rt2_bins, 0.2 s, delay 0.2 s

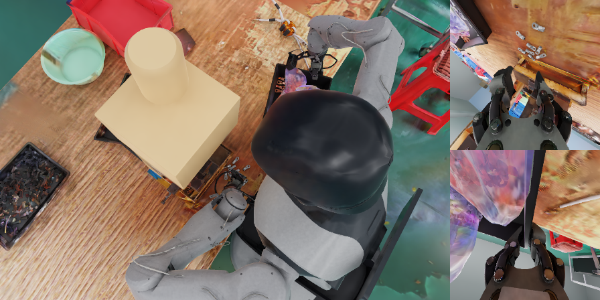R 191 -589 67, -30 16 -94, 29 -93 -25, 6. L 230 -8 127, 23 -51 -83, 4 86 -51, 40. Camera 137 193 1350, 15 -22 -97, -83 -56 0

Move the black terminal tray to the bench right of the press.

0 149 125 128 125 126 142 255 128 128 128 128 128 128 169
